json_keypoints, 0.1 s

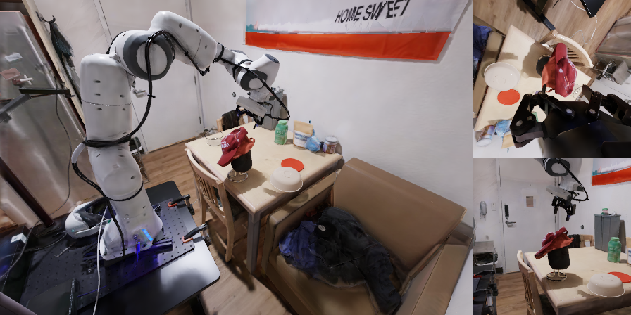R 597 147 397, -9 35 -93, -54 77 34, 88. Camera 68 -603 819, 44 70 -57, 85 -53 0
{"arm": {"points": [608.2, 104.7, 509.4, 626.3, 104.8, 379.0, 568.1, 188.3, 415.9]}}

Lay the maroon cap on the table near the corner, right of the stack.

{"arm": {"points": [647.6, 114.5, 505.4, 665.2, 124.4, 375.3, 599.4, 199.5, 417.2]}}
